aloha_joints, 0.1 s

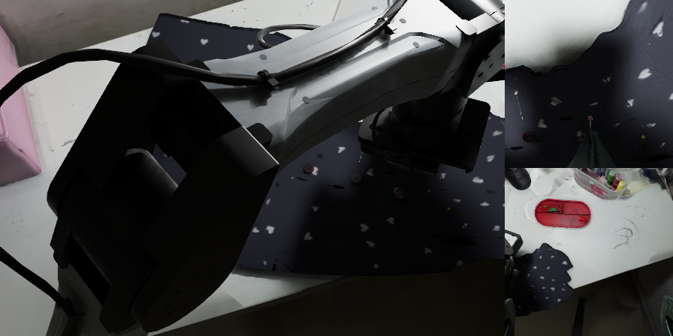R joints -12 77 99 -84 -6 -12, 279 -271 312, 47 1 -88, 3 -100 0, 98. L joints -48 125 99 -64 1 -30, 275 -86 49, -1 -2 -100, -32 -95 2, 0. Camera -1 3 708, 38 10 -92, 3 -100 -9
[-0.846, 2.175, 1.732, -1.122, 0.016, -0.526, 0.00, -0.210, 1.352, 1.721, -1.458, -0.113, -0.217, 1.00]

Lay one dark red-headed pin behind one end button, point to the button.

[-0.845, 2.214, 1.712, -1.090, -0.005, -0.526, 0.00, -0.210, 1.352, 1.721, -1.458, -0.113, -0.217, 1.00]
